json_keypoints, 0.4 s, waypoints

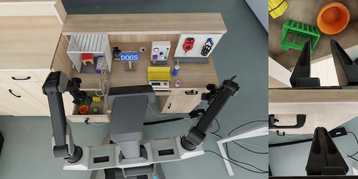R 336 -585 -41, 71 -7 -70, -9 -100 0, 0. L 353 338 -13, 2 0 -100, -84 55 -1, 29. Camera -109 -16 997, 46 -3 -89, -10 -100 -2
{"right": {"points": [250.8, -577.3, 43.2, 336.9, -575.4, -41.0, 335.0, -595.3, -41.0]}, "left": {"points": [351.2, 338.1, 106.7, 332.7, 351.4, -13.6, 373.5, 324.6, -13.0]}}

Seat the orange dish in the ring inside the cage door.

{"left": {"points": [348.3, 337.7, 31.1, 329.7, 351.6, -89.2, 370.8, 324.5, -88.6]}}
